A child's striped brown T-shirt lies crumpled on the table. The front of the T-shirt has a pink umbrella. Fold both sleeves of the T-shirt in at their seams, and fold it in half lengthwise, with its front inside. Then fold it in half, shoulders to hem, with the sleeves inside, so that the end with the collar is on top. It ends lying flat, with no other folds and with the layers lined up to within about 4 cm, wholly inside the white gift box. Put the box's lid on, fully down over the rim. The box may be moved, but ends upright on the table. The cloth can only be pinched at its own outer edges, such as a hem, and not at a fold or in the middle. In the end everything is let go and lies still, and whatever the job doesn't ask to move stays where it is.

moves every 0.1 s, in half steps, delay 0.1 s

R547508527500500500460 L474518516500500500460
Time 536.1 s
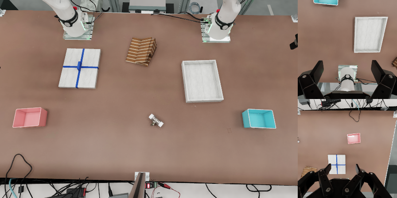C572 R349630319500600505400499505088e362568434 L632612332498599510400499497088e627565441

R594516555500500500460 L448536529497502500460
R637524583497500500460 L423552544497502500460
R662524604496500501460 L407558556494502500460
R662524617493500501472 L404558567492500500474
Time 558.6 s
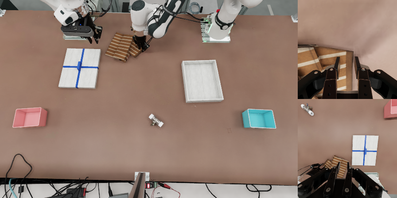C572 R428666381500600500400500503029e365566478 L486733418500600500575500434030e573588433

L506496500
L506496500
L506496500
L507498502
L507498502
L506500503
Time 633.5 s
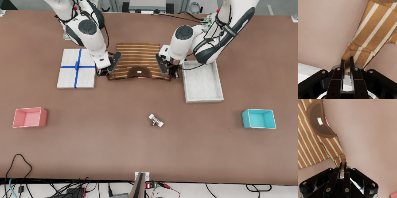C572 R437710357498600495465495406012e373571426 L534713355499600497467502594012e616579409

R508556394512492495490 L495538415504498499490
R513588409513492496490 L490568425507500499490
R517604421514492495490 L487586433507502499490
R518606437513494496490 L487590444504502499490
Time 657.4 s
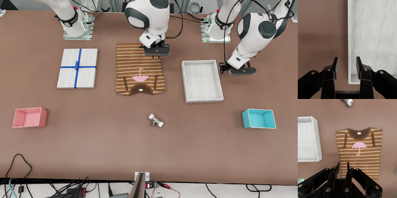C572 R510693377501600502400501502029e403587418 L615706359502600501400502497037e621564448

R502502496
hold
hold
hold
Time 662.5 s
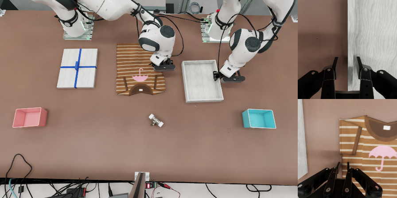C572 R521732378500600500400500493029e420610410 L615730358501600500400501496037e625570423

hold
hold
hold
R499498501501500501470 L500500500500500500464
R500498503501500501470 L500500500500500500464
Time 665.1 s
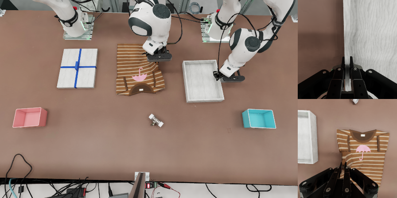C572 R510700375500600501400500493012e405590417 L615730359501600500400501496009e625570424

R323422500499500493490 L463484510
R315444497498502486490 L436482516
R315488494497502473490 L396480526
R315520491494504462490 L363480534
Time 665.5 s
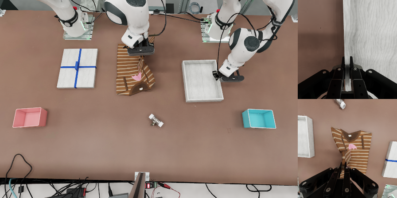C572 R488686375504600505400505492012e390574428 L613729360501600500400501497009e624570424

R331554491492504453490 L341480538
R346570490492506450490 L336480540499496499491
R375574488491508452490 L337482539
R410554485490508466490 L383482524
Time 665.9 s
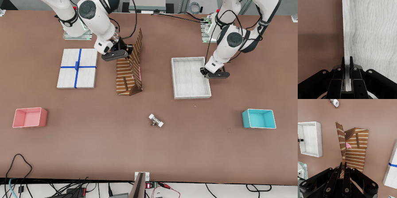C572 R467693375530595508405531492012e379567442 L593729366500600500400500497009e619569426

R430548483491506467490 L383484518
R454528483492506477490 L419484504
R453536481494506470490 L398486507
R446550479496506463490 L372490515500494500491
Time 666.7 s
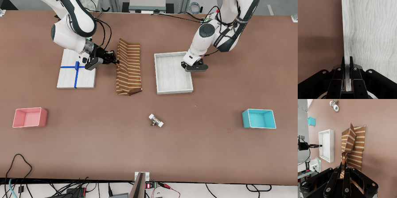C572 R452707374565576505424565493012e376567439 L564727374502600499400502497009e610570427

R481528488503504492490 L392514507501494501491
R490514490 L416516501501494501491
R495506488 L442516496501494501491
R496504487 L456514497
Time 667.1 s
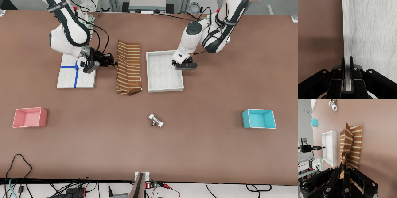C572 R450711374569572506428569494012e376569434 L552728377502600499400502496009e606572425

R495504488 L465512497
R493506490 L465508497
R493506490 L465508497
R493506490 L465506497
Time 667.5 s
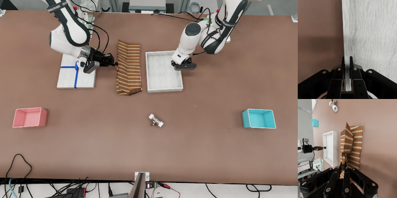C572 R450710374569572506428570494012e376569434 L551729377502600499400502496009e605573424

R493506493 L465506497
R496506493 L468506497
R499506496 L476506498
R500504497 L487504498
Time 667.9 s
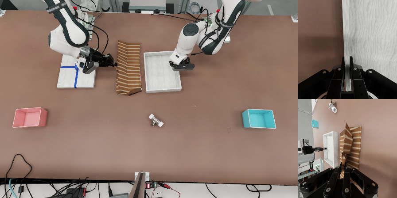C572 R449711373569572505428570496012e376569433 L548729376501600499400501494009e604574423

hold
hold
hold
hold
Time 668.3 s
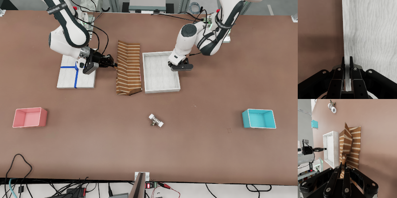C572 R449711373569572505428569496012e376569433 L546730376501600500400501494009e603574422

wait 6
R518460516499502514518 L514452498500502500521
R537418531499502531518 L526404495500504500521
R552384544498504542518 L537356493500506500521
R545386543496504537510 L534366496499506501510
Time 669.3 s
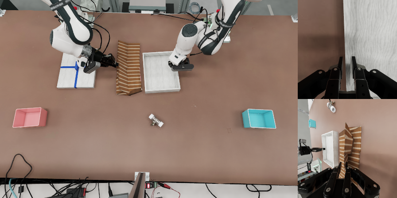C572 R451709373564577506424564496024e376568436 L547726375501600501400501494025e605573424

R541376547494506538500 L540350502497506500500
R510414537496506528500 L532396517
R503414541499508537500 L536388521500506500500
R508406547500508544500 L540376520501508501500
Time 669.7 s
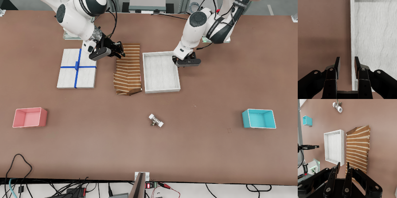C572 R462691378551586502414552496029e376565454 L551708372502600499400502496030e611566440

R522386556502508552500 L545352516501508501500
R535364555499510555500 L548330510500508503500
R535356547498510554500 L544322509500508506500
R528360536496512555500 L539322510500508506500
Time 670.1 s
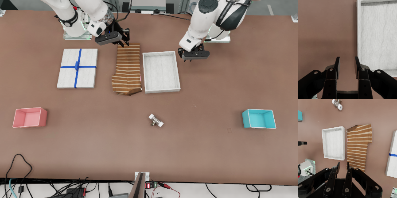C572 R469676388531595503405531497029e375565465 L557689371504600500400504499030e617564454

R519380523498512551500 L531346513501508507500
R514398512497512547500 L521370514502508509500
R504428499497512535500 L509408516505508509500
R500454489500510527500 L501438516505508509500
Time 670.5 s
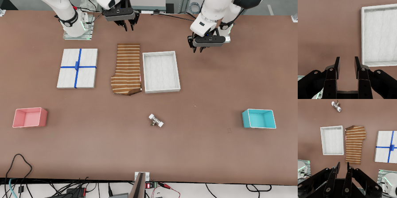C572 R476657396510600500400510498029e377565469 L563667370505600497400505501030e623564468

R492478480501510518500 L494466517505506509500
R485494475502508514500 L489482518505506509500
R480500475500508511500 L489488518507506507500
R478500477498508513500 L488490519507506507500
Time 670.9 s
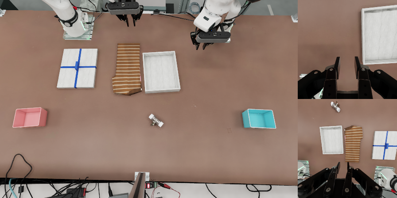C572 R478652396505600501400505499029e378565465 L564662370505600497400505501030e624565470

R477498478497508511500 L488488519505506509500
R477496481497508511500 L488488517505504509500
R482496484497506508500 L492490515504504507500
R489498488497504506500 L497490511
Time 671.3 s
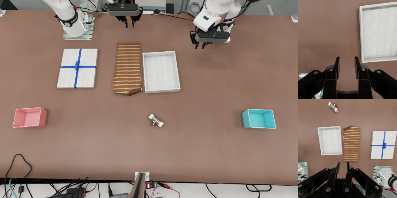C572 R476653395502600501400502501029e379565464 L563662371502600499400502503030e624565471

R495500494 L501494507
L501496504
hold
L501504501
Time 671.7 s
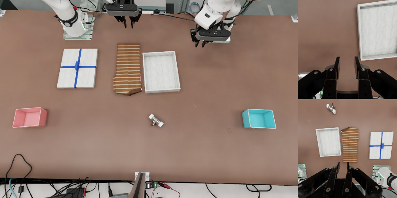C572 R475652394500600500400500502029e379565463 L563660372501600500400501504030e624565472

L501506501
L501506501
L501506501
L500506500
L500506500
L500504500
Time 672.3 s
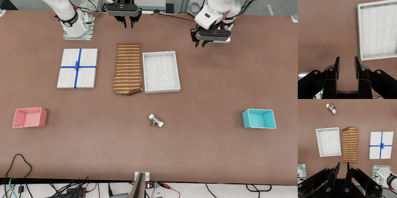C572 R475652394500600500400500502029e379565463 L563660372501600500400501504030e624565472

hold
hold
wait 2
R492534521500476500500 L453528478500516500500
R484568542500452500500 L408554460500534500500
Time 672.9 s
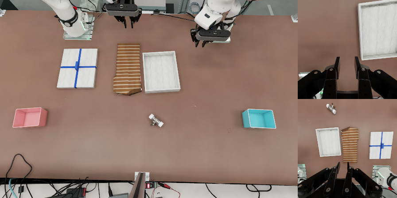C572 R475652394500600500400500502029e379565463 L563661372501600500400501505030e623565471

R476598560500430500500 L366582444500550500500
R473614571500420497500 L341600432503556497500
R466616575499418496500 L330608420504560496500
R463612575500418494500 L329608413504562496500
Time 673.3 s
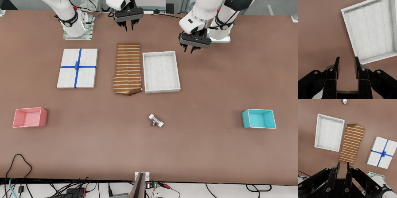C572 R473666401497600501405498469029e378565464 L548669368499600497403500526030e618564460

R460606572499418493500 L329608410504562496500
R462602571499418493500 L331606408504562496500
R462602571499420493500 L331606408502562496500
R462602571500420492500 L329606410502562496500
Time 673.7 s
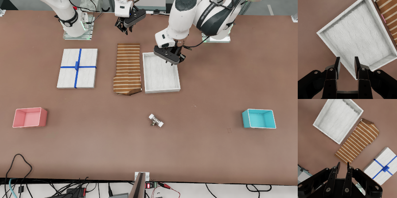C572 R469683412496600501427498432029e377565466 L525683359499600499416500554030e607569434

R463602569500420492500 L328608411500560497500
R466604569502418493500 L329610413500560497500
R468608568503420494500 L332612413499560496500
R470612568503422494500 L338616413499560493500
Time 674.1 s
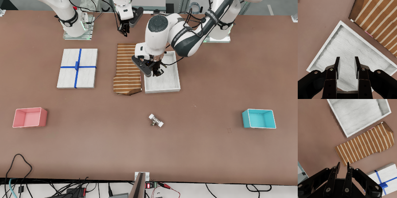C572 R464698422498600499461498408029e377565466 L502696349497600499436499577030e595583414

R477614557504434496500 L353620418498554491500
R480616546503446497500 L370626421498548491500
R487612531503464497500 L408632436496534490500
R495608521504478496500 L441636448495522491500
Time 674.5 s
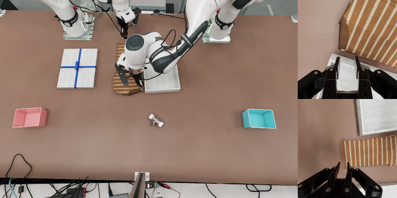C572 R461713430498600497493497400029e381566458 L481709341496600501459497591030e581604402

R499598514507492496500 L472628461495512491500
R500588508510500496500 L491614470493506490500
R501570507509504498500 L498590474492504491500
R507552507506504497500 L498572477490504493500
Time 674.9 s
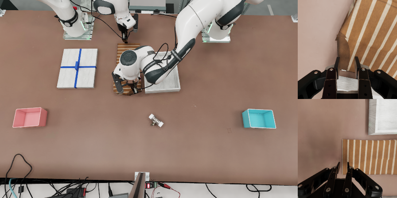C572 R459726431499600498501498400029e388569442 L476725338497600504465496593030e574619398

R511534509 L498554480490504493500
R511520509 L499544482490504493500
R507510507 L499536482490504493500
R504504504 L501534483490504493500
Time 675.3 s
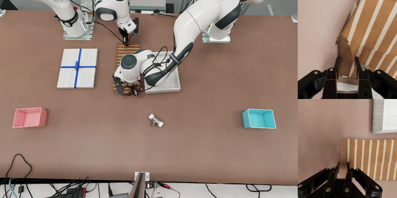C572 R460732431499600500500500400029e392573434 L475729338497600504464495593030e573623397

R503504506 L501532483490504493500
R500504506 L502534485489504491500
R500504506 L502534485489504491500
R500504506 L502534485490504493500
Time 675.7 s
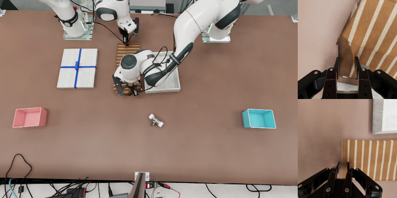C572 R460732431499600500500500400029e392573434 L475729337497600503465496594030e573623398

R498504507 L499530490492502494500
R497504506 L498522491494500497500
R494504505 L500514494
R494504505 L506514497
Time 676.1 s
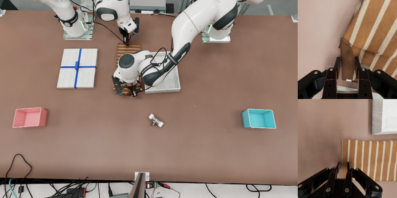C572 R461732431500600499499499400029e393573434 L475731336499600499467501594030e571625398

R494504505 L506514500
R494504505 L506514500
R494504505 L507514502
R493504504 L507512502
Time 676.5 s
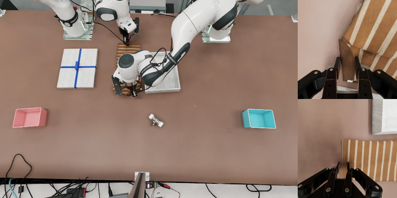C572 R461732432500600499499499400029e393573434 L475732336500600499467501594030e571626398

R494504503 L507512502
R494502503 L507512502
R494502503 L507512502
R494502503 L507512502
R494502503501500501470 L507512502501500499470
R494502503501500501470 L507512502501500499470
R494502503501500501471 L507512502501500499472
R489506502501500504486 L508512503501498499488
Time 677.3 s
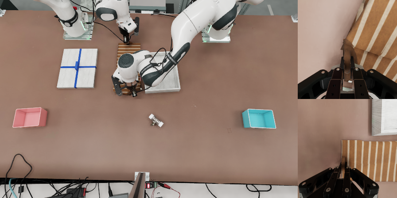C572 R462732432501600499499499400013e393573435 L474732335500600498467502594012e571626398

R490504501501500504488 L507510505501498499489
R490504501501500504488 L508510506501498499489
R490504501501500504488 L508510506
R490504501 L508510506
R490504501 L507510505
R490504501 L507510505
R490504501 L508510506
R490504501 L507510505
R490504501 L508510506
R490504501 L508510506
R490504501 L508510506
R493484493501494501490 L507456507500504508490
R494466484501488501490 L505400512497506517490
R493446471501484501490 L505346514493510522490
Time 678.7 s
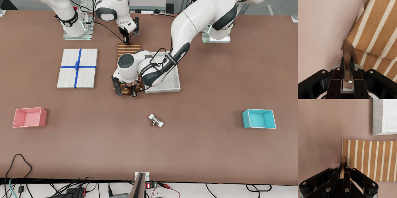C572 R461732432501600500500500400012e392573435 L474731335498600497466502594012e571624399

R497428456497484500490 L516302526492514521490
R502410438493488498490 L527278538491514517490
R501400428489492497490 L532274547490514512490
R502396422487494498490 L535284549488514508490
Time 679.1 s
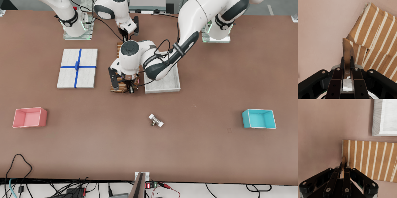C572 R460726430499600506505506400012e388570438 L470708332487599491470505595012e577611400

R503394421486494497490 L534296548490514507490
R507392417487494498490 L535306538491512505490
R516392414489496497490 L537310528493510501490
R525390409492496497490 L542314516494510500490
